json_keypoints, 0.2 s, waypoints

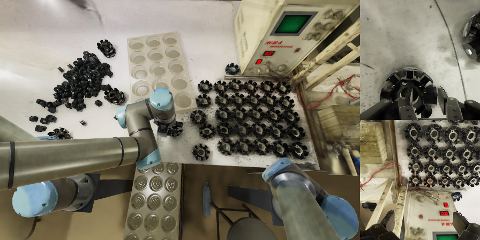R 379 -533 425, 50 1 -87, -2 100 -1, 87. L 320 76 21, 0 0 -100, 15 99 0, 43. Camera 83 -1 745, 37 3 -93, 6 -100 -1
{"right": {"points": [318.5, -534.1, 529.0, 379.9, -587.0, 425.5, 377.3, -479.7, 424.7]}, "left": {"points": [320.1, 76.3, 141.3, 324.7, 106.8, 21.2, 315.6, 44.9, 21.4]}}

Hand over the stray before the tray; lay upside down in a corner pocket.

{"left": {"points": [320.1, 76.3, 142.4, 321.8, 86.8, 22.4, 318.5, 64.8, 22.5]}}
